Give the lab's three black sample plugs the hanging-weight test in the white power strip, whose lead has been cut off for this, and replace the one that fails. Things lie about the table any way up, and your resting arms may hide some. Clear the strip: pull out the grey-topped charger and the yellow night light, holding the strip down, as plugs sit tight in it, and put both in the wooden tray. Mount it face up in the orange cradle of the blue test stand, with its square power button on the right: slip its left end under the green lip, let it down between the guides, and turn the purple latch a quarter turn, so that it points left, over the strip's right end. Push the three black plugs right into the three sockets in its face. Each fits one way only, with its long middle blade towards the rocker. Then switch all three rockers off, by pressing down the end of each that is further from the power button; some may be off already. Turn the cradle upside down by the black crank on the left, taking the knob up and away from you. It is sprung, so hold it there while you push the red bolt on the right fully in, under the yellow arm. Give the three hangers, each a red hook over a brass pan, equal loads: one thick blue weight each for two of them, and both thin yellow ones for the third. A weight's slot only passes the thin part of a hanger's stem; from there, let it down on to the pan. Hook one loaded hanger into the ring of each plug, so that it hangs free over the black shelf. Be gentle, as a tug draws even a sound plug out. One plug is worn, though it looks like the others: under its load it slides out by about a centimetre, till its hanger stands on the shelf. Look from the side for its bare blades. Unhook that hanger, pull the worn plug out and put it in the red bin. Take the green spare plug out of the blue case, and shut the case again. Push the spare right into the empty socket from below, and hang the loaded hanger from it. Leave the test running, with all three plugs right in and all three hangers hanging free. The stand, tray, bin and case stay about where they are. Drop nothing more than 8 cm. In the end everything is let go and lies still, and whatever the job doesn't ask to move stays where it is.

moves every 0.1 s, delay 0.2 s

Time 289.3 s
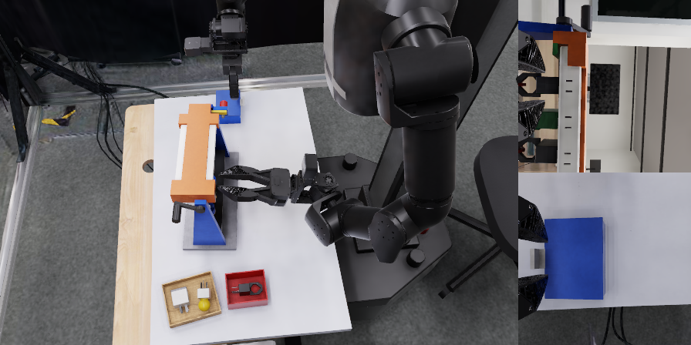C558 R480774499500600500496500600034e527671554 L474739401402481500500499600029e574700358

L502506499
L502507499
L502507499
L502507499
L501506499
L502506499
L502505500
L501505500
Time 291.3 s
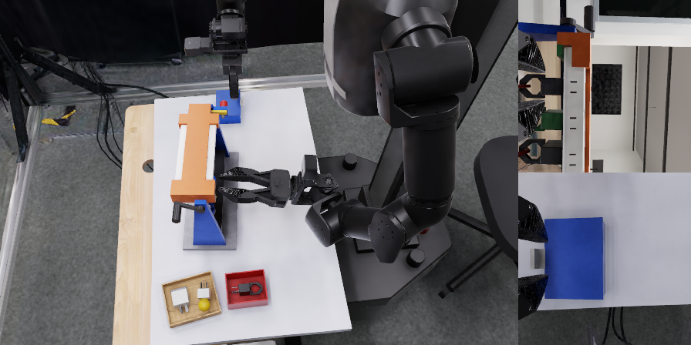C558 R480774499500600500496500600034e527671554 L474741400402482500500500600029e573700358

hold
L495500500
L488499500
L484497500
L484496500
L490498501
L491498500
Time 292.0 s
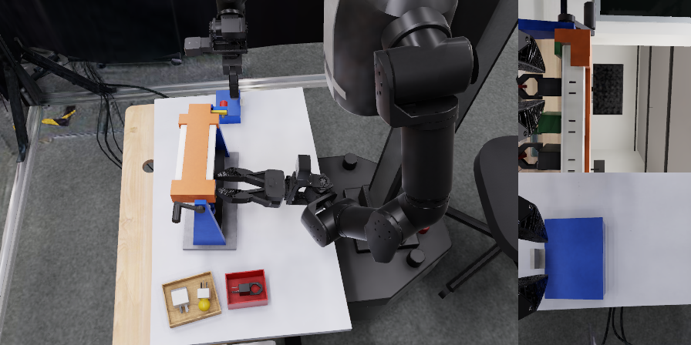C558 R480774499500600500496500600034e527671554 L470740400401483500500500600029e572700359

L492499500
L491498500
L492499500
L495499500500500500481
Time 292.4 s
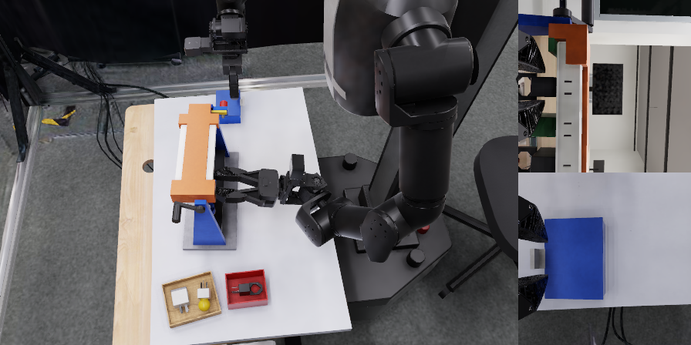C558 R480774499500600500496500600034e527671554 L466740400402483500500500600029e570700359

L498500500500500500481
L500500500500500500485
L500499500500500500489
L500499500500500500489
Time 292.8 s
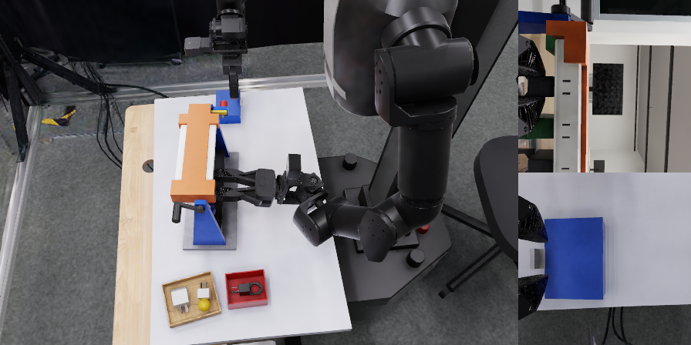C558 R480774499500600500496500600034e527671554 L465740400401483500500500600022e569700359

L500499500500500500489
L499498500
L499497500
L499496500500500502490
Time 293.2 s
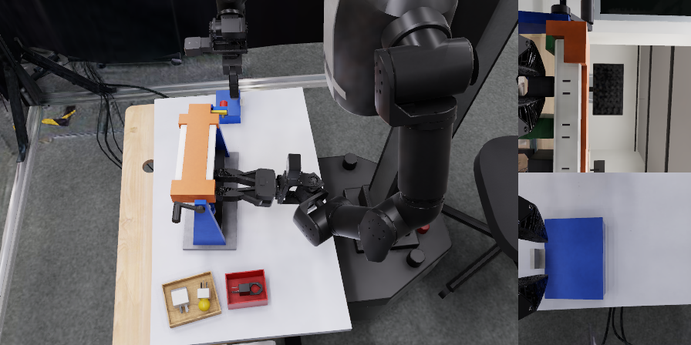C558 R480774499500600500496500600034e527671554 L465740400401483500500500600022e569700359

L498495500
L498494500
L497492500
L498493500
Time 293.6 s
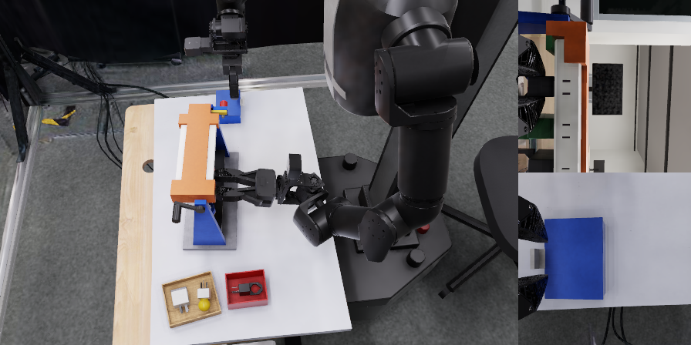C558 R480774499500600500496500600034e527671554 L465740400402483500500500600022e569700359

L498493500
L498494500
L498494500
L498494499
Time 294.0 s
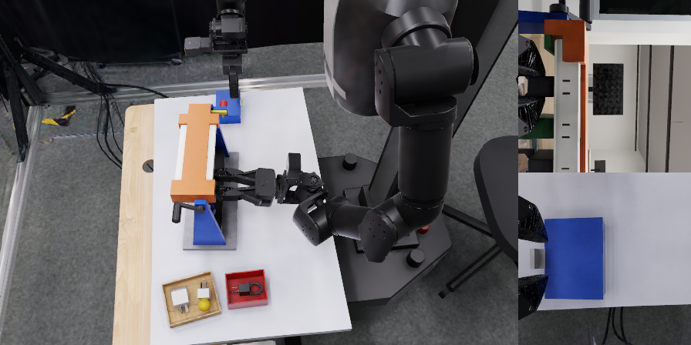C558 R480774499500600500496500600034e527671554 L465740401401483500500501600022e569700358

L498494499
L498494500
L498494500
L498492499501500503490
L498490499501500503490
L497491500
L497491500
L497491500
L497491500
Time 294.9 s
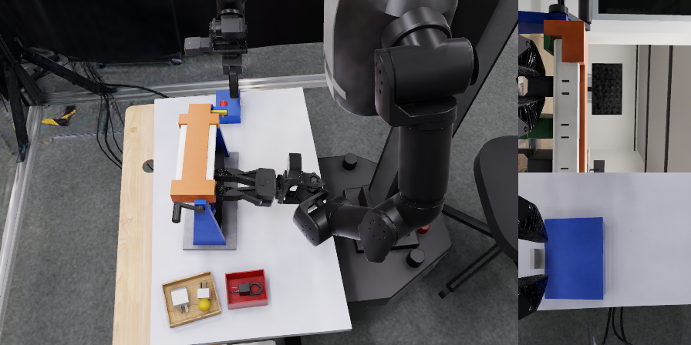C558 R480774499500600500496500600034e527671554 L465739400402482500500500600022e569700359

L497491500
L497491500
L497491500
L497492500
L497492500
L497493500
L497494500
L498495500
L498497500
L498498500501500500490
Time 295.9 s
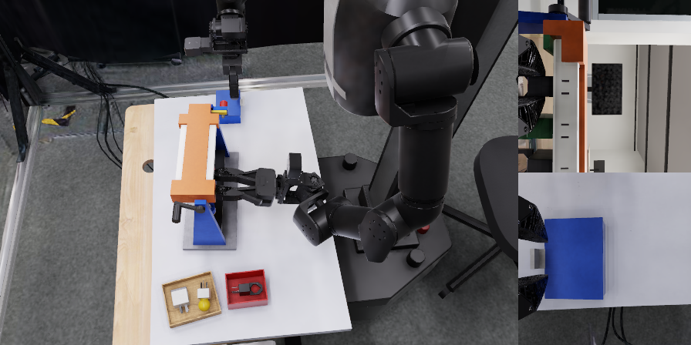C558 R480774499500600500496500600034e527671554 L465739401402482500500501600022e569700359

L498499500
L499500500
L499500500501500500514
L499500500501500500507
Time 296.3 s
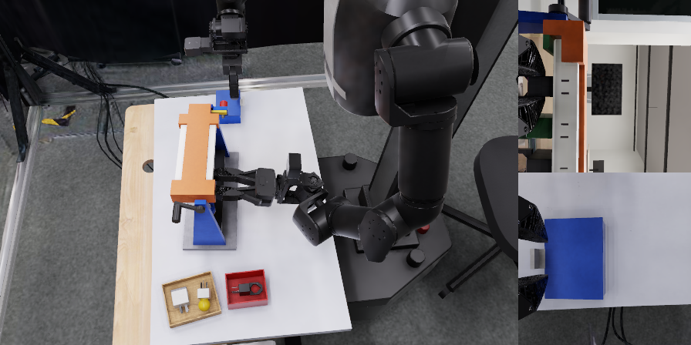C558 R480774499500600500496500600034e527671554 L465739400402482500500500600022e569700359

L500502499500500499505
L501505498
L501506498
L501506498
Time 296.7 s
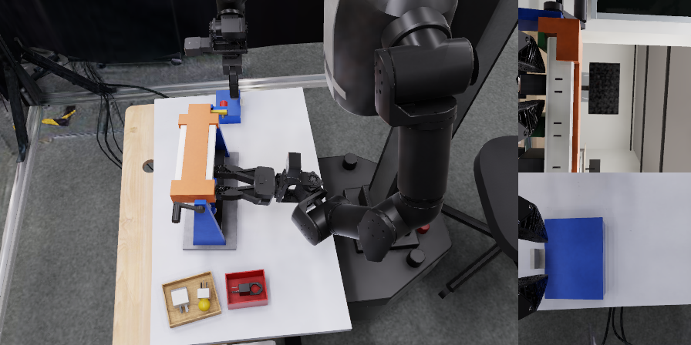C558 R480774499500600500496500600034e527671554 L464738401402481500500499600028e569700359

L510507498
L518507498
L528509498
L532512498499499497500
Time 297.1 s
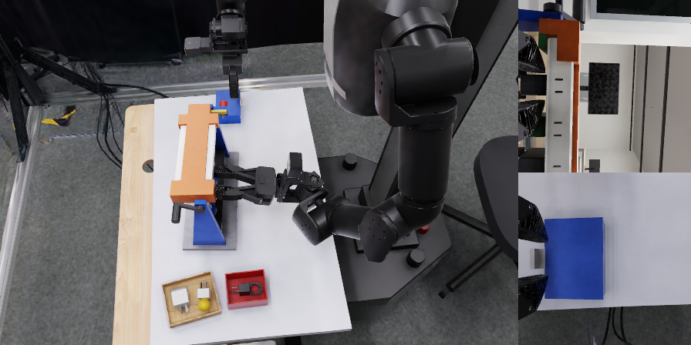C558 R480774499500600500496500600034e527671554 L466737401402480500500498600028e570700359

L536518498498499497500
L538521499498500497500
L536526498498500496500
L535527499499500497500
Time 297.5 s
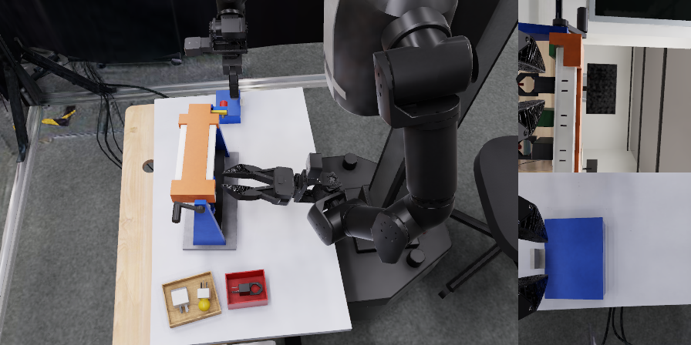C558 R480774499500600500496500600034e527671554 L478738401402480500500498600028e575700358

L527524499499499497500e508504516
L521521499498499497500
L512514498498499497500
L506511497498499497500
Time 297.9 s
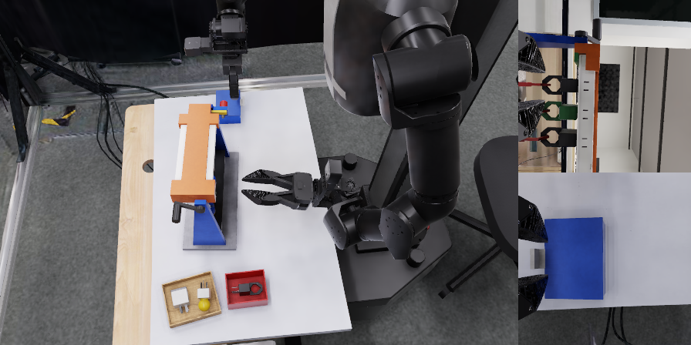C558 R480774499500600500496500600034e527671554 L489744401402480500501498600028e578700362

L503508498
L504508499
L504508499
L503507499
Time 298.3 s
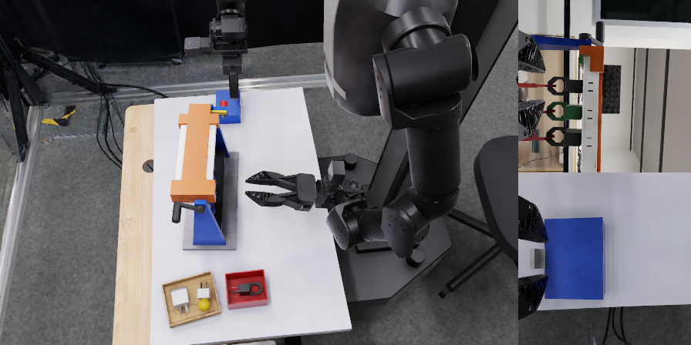C558 R480774499500600500496500600034e527671554 L490745401402481500500499600028e579701364

L503507499
L503507499
L504508498
L504508498
L504508498
L504508498
L504508498
L503506499
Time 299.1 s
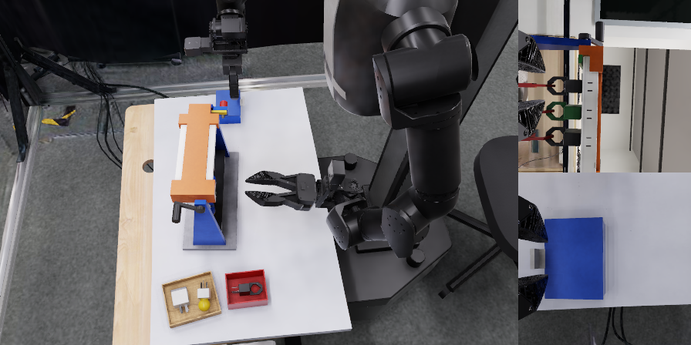C558 R480774499500600500496500600034e527671554 L490746401402481500500498600028e579701364

L502506499
L502506499
L502504501
L502503501
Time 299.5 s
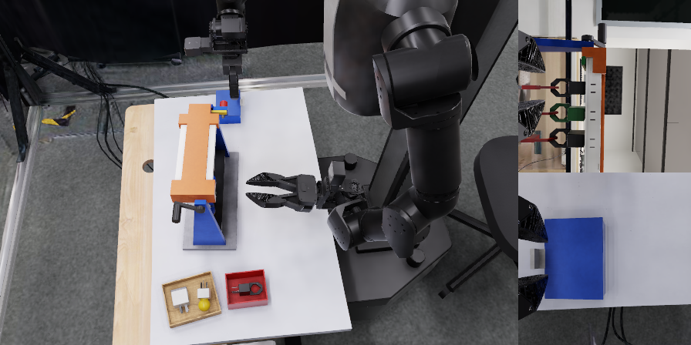C558 R480774499500600500496500600034e527671554 L490747400402482499499499600028e579701364

L502503501
L502503501
L502503501
L502503501
L501502501
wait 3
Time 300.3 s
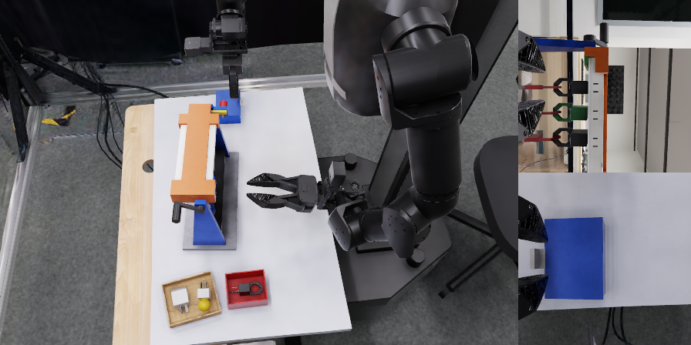C558 R480774499500600500496500600034e527671554 L491747400402483500500500600028e579701364

hold
hold
hold
hold
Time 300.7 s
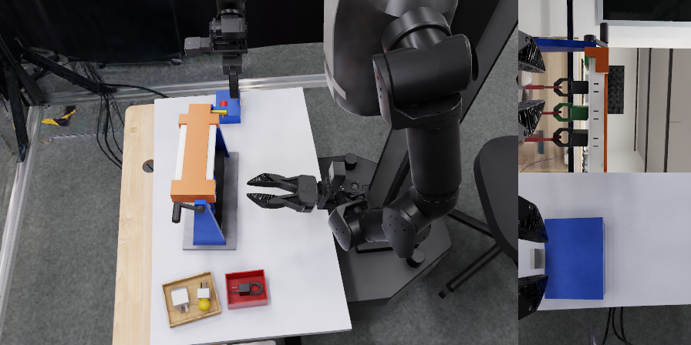C558 R480774499500600500496500600034e527671554 L491747400402483500500500600028e579701364

hold
hold
hold
hold
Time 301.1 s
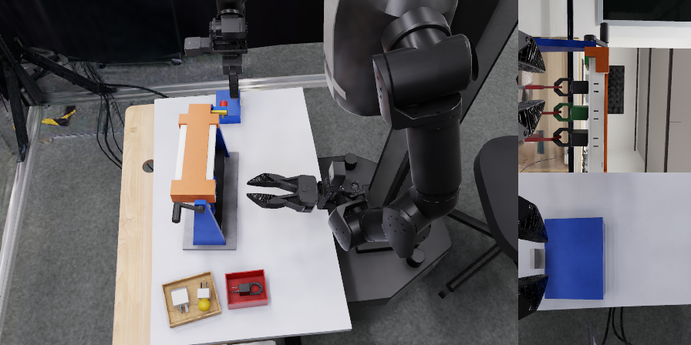C558 R480774499500600500496500600034e527671554 L491747400402483500500500600028e579701364

hold
hold
hold
hold
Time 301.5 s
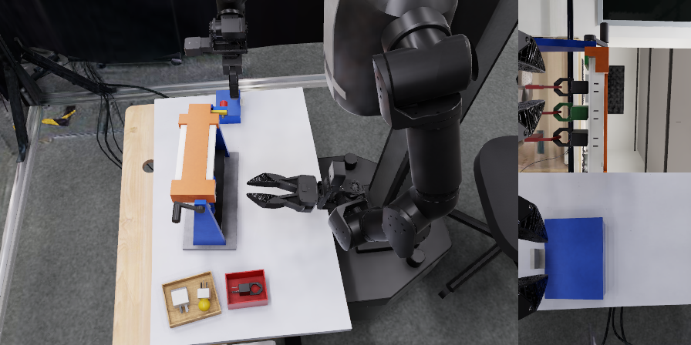C558 R480774499500600500496500600034e527671554 L491747400402483500500500600028e579701364

done
